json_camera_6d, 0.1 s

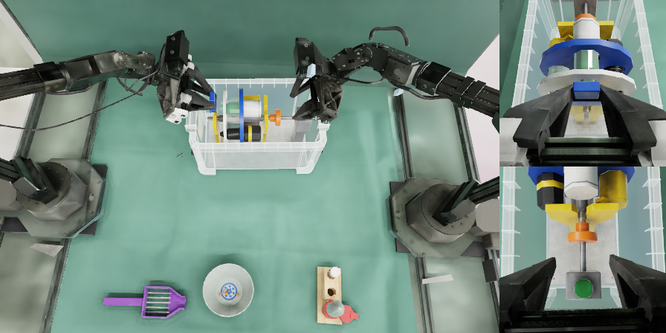R 104 -141 863, -59 34 73, -3 -92 40, 56. L -86 -150 833, 81 22 54, 1 92 -40, 23. Camera 924, 1 -40 -92
{"right": {"position": [0.104, -0.141, 0.863], "rotation": [-0.805, -0.214, -0.554, -0.031, -0.916, 0.399], "gripper": 0.056}, "left": {"position": [-0.086, -0.150, 0.833], "rotation": [0.583, -0.332, -0.741, 0.014, 0.916, -0.400], "gripper": 0.023}}

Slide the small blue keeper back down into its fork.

{"right": {"position": [0.104, -0.141, 0.863], "rotation": [-0.805, -0.214, -0.554, -0.030, -0.917, 0.399], "gripper": 0.056}, "left": {"position": [-0.086, -0.148, 0.839], "rotation": [0.585, -0.333, -0.739, 0.014, 0.915, -0.402], "gripper": 0.000}}
